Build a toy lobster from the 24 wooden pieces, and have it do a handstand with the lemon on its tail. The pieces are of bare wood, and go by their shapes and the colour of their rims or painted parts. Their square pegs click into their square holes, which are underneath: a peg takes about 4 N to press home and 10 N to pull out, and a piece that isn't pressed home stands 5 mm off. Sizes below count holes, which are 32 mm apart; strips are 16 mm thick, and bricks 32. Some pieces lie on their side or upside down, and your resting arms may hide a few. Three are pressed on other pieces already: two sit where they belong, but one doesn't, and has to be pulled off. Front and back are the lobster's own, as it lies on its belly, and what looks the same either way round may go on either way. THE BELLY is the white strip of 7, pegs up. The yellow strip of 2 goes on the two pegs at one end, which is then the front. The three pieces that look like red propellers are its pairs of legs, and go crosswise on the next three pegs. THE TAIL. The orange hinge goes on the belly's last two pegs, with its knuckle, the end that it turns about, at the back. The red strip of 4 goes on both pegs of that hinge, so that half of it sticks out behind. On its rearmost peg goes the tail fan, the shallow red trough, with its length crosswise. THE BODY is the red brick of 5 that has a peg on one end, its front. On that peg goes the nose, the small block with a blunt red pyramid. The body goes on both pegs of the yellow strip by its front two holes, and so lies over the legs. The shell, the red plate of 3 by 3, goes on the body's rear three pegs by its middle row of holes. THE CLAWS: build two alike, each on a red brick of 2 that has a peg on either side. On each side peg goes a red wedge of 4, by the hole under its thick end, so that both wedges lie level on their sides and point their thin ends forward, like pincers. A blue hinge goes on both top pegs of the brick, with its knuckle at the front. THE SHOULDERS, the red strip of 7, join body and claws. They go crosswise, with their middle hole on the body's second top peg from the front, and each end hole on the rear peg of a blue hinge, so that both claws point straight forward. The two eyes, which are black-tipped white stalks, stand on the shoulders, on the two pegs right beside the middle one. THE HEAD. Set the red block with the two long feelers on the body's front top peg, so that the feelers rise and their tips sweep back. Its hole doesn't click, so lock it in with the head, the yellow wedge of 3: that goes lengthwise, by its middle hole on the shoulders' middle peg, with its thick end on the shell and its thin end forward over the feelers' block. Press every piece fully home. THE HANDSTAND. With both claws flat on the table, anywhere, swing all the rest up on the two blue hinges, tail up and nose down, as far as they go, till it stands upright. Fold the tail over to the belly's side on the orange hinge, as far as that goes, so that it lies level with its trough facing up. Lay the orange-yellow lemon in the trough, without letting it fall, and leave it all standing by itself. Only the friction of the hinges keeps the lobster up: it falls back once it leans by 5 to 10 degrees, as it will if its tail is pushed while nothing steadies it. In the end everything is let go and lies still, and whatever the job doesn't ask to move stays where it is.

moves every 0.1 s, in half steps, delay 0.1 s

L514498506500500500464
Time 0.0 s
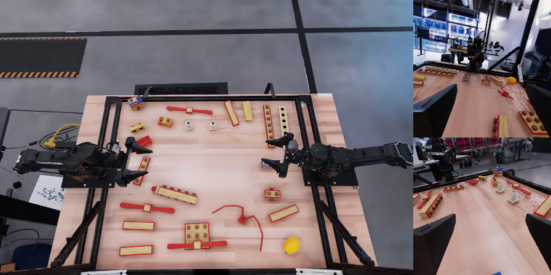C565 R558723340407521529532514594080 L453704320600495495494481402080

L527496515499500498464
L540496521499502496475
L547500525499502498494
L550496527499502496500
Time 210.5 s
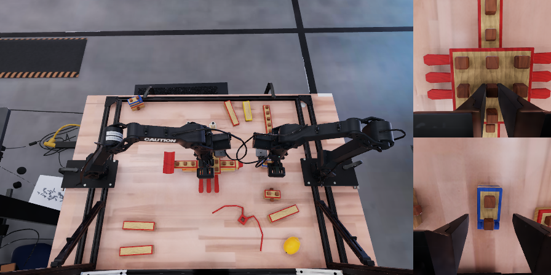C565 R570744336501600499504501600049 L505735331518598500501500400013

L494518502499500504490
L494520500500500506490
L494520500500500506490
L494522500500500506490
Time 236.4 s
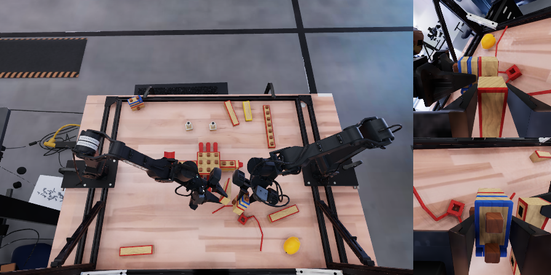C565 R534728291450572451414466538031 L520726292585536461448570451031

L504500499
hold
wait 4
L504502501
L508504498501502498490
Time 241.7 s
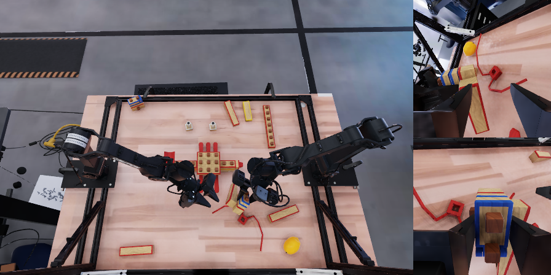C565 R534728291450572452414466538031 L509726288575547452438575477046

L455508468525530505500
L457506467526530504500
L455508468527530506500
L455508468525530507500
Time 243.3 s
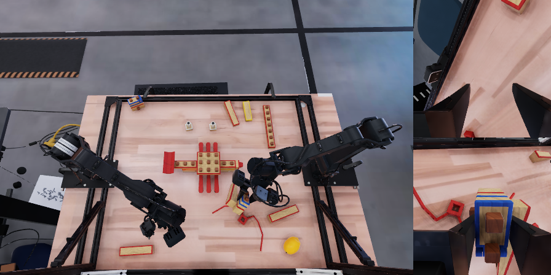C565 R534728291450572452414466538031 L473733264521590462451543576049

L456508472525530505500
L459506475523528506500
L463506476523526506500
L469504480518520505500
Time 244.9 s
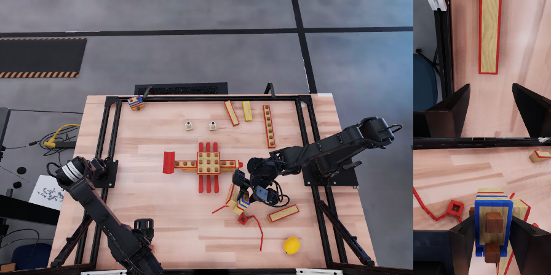C565 R534728291450572452414466538031 L452737251501600497492503600049

L497506497
L498506499500502500500
L498510499
L498510499
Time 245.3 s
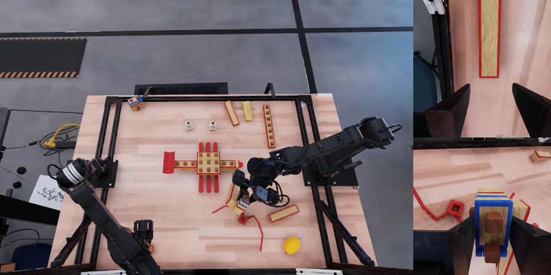C565 R534728291450572452414466538031 L451739250500600498493502600049

L499510498502502501500
L498508499
L499504498
hold
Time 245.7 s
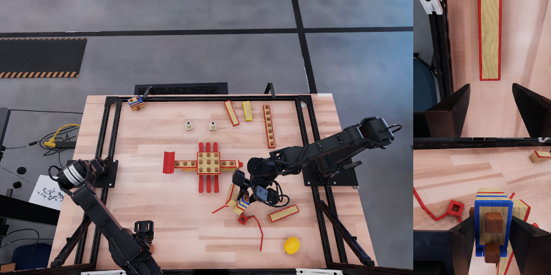C565 R534728291450572452414466538031 L451740250500600499494501600049

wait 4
L500510500
L500520500
L498526501
L498526501
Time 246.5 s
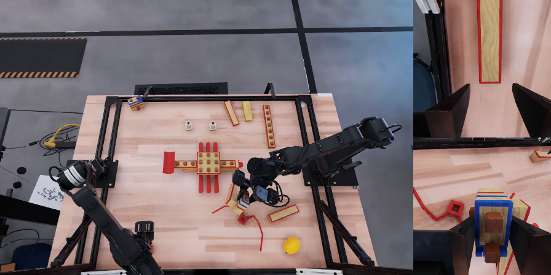C565 R534728291450572452414466538031 L451743250500600499494501600049

L499524498
L500524500
L500516500
L500514500
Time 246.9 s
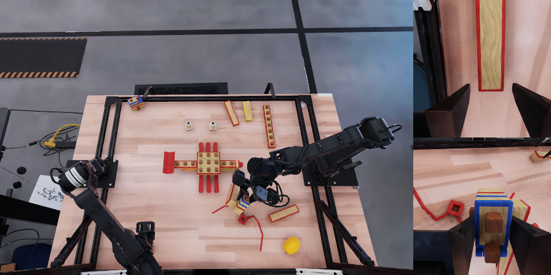C565 R534728291450572452414466538031 L451747250500600499495501600049

L499512498
L500514500
L500510500
L500510500
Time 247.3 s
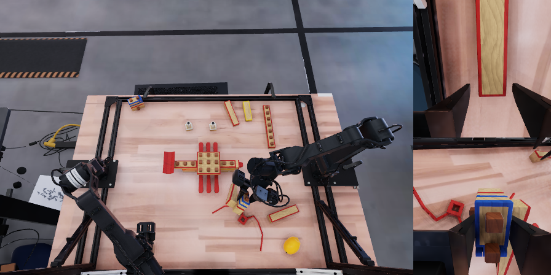C565 R534728291450572452414466538031 L451750250500600499495501600049

L500510500
L500510500
L500506500
hold
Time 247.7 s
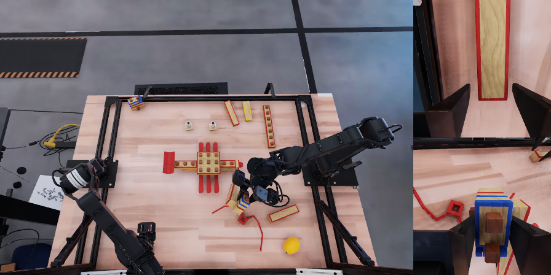C565 R534728291450572452414466538031 L451751250500600499495501600049

hold
L500502500499500498460
L500500500499500498460
L498500501500500500463
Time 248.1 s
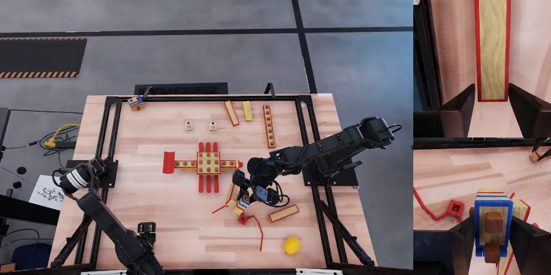C565 R534728291450572452414466538031 L451752250500600499495501600034

L499500498500500500470
L500500500500500500470
L500500500500500500470
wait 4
R498500501498504499490 L502488499
R498498501496508495490 L502476501499498498490
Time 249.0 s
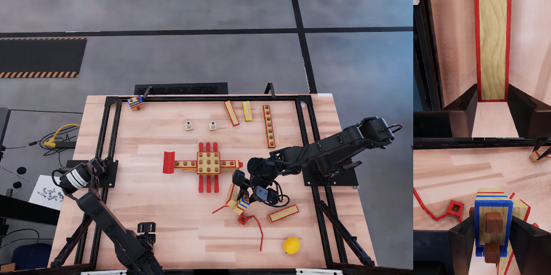C565 R534728291450572452414466539031 L451751250500600499495501600031

R498500501496510493490 L502470501
R498498499496512495490 L501470502
R498500501499508496490 L501478502
R498498501498510494490 L506480505501494496490
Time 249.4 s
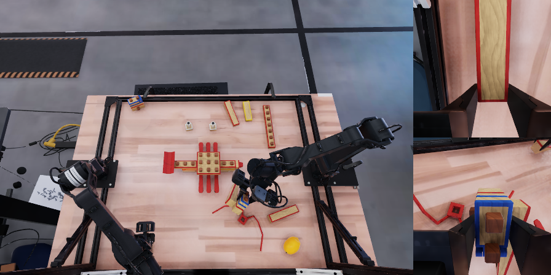C565 R534728291450573453416471545031 L451746250501600499494501600031

R496498501496512495490 L513478509500488494490
R496498499496514493490 L518474511500486492490
R498500499496514493490 L518474511499488490490
R498498499496514493490 L515476508500490492490
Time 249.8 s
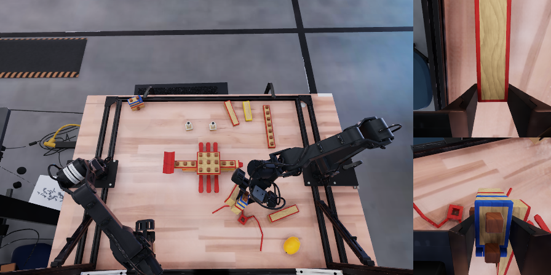C565 R533727291449574456418475552031 L454742252506600499487502599031

R496498501496516493490 L518482511499488490490
R496496501496520493490 L522484512498484488490
R496498499493520492490 L523488514498482488490
R496498499494518494490 L521488513499484490490
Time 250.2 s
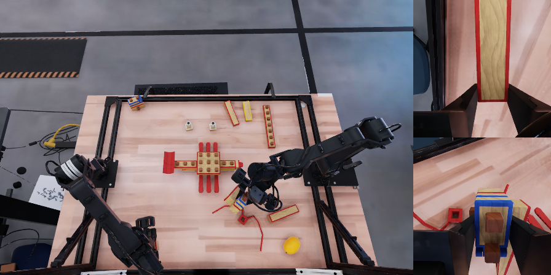C565 R533727291448575460424480562031 L458738254513599499478504598031

R496498499494518494490 L521488514501484489490
R498498501496518493490 L521486514500484487490
R496498501493520492490 L523486514498484488490
R498498501494518494490 L520488511498486488490
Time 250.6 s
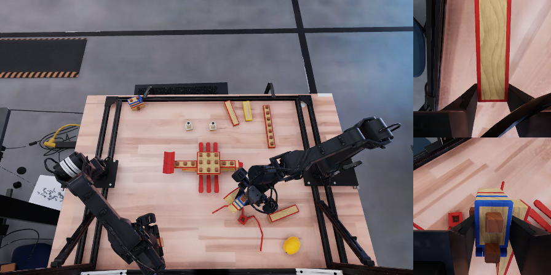C565 R532727291446576464432486572031 L462736256521598501468506595031

R498496499494518495490 L521488513498484488490
R498498499494518494490 L521486513498484488490
R496496499494520494490 L523486514498482488490
R496498501494518495490 L521488513499484490490
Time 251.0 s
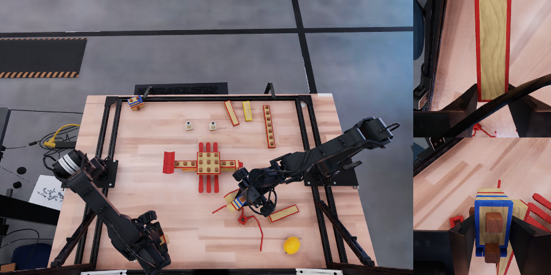C565 R532726291445577468441491580031 L467733259529596503459510591031

R496498499494518495490 L521486513498486488490
R496498499494520495490 L522486512498484488490
R496496499493520496490 L525486513498482488490
R496498501494518495490 L521488513499484490490
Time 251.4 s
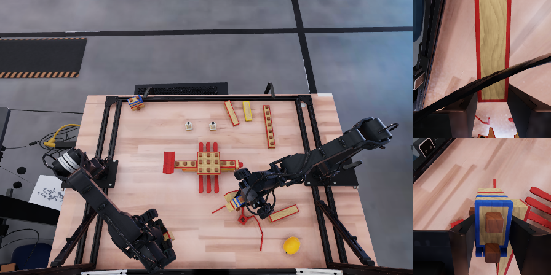C565 R531726291444578473452495587031 L471730261536593506450514585031

R496498501494518495490 L521488514499486490490
R496498499493520498490 L523486514498484488490
R496498499493520498490 L525484513498482486490
R496498501493518498490 L521486513498484488490
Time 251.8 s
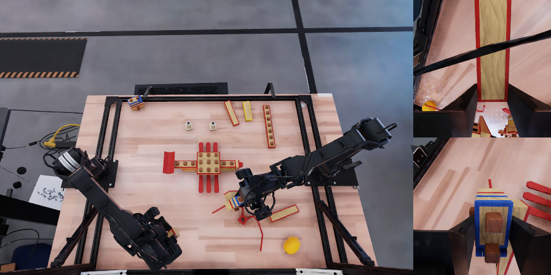C565 R530725291442578477463500593031 L475728264543590509442519579031

R496498501493518498490 L521486513498486488490
R496498501493520496490 L523486514498484488490
R496496499493520498490 L525484513498482488490
R498498499493518498490 L521486513499484490490
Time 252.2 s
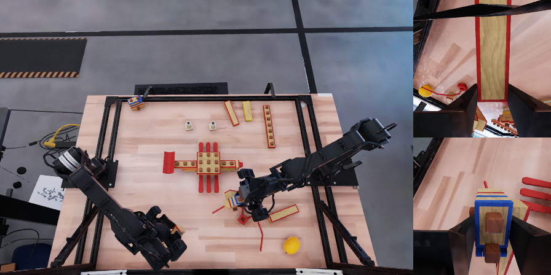C565 R530725291441579481476505597031 L480725266549586513436525573031

R498498499493518498490 L520488511498486488490
R496496499494520500490 L521488514500484487490
R496498501494520500490 L523486514498482488490
R496498501494518500490 L521486513499484490490
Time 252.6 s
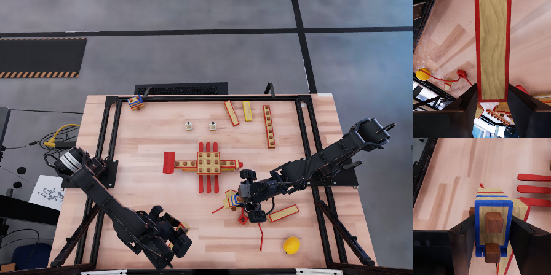C565 R529724290439578486488508599031 L484723269554582518431531565031

R496498501492518500490 L521488513499484490490
R496496499492520500490 L521488514498484488490
R496496499492520500490 L524486516498484486490
R496498501494518500490 L521488513498486488490
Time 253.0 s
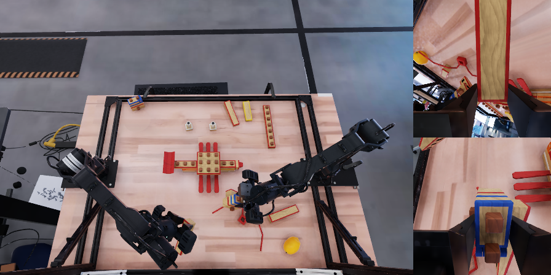C565 R528724290438578490501513599031 L488720271558578524427538557031

R498498501492518500490 L521486513499484490490
R496498499492520500490 L521486513499482490490
R496496499490520501490 L524486516498482488490
R496496501492518502490 L521488514500486487490
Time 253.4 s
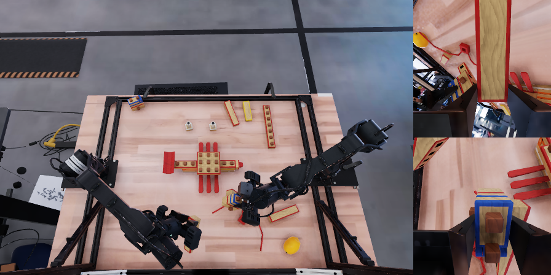C565 R528723290436577495514518597031 L493717274561573530424544548031

R498498499492520502490 L521486513498486488490
R496496499489524503490 L521486513498484488490
R494494500489524503490 L520488511499484490490
R494494500487528504490 L521488513499484490490
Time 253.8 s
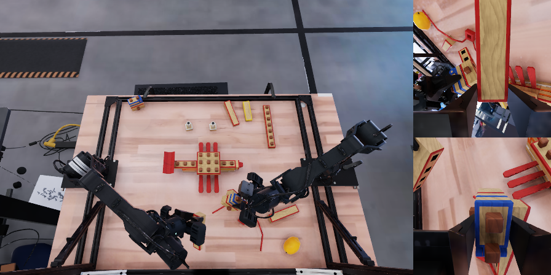C565 R527723290434576500528524593031 L497715276564568536424551540031

R494496500485534507490 L521486514498484488490
R494494500482536510490 L521488514498484488490
R492494500482534510490 L519490513499486490490
R496496499489520505490 L513492509500492494490
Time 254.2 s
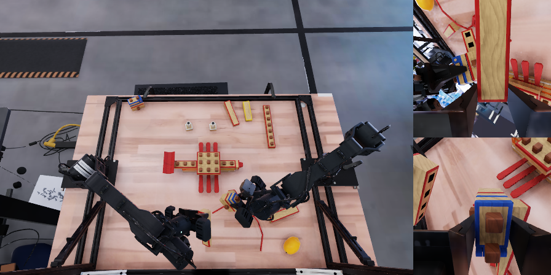C565 R526722290431572508546535582031 L501712279565563542424557532031

R496496501489518505490 L511494507500492494490
R496496501490520507490 L513494509500492494490
R496498501488522508490 L513496509498492494490
R496498499488520508490 L513498509499494496490
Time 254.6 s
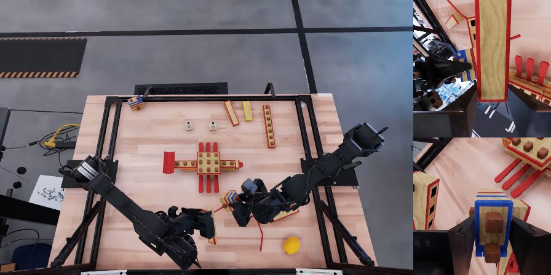C565 R525721290430570512555543572031 L504711280565560546425560527031

R496498499490518507490 L513500509501494496490
R496496501490518507490 L511500509501494496490
R496496499492516507490 L511502507
R498498501493512504490 L508502506
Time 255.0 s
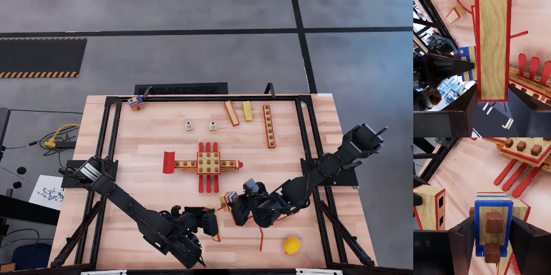C565 R524721290428567517561550562031 L506711282565559548426562524031

R498498501495508504490 L508504506
R498498501497506503490 L507506504
R498500501497506503490 L506506506
R498498501497506503490 L506506505500498500490
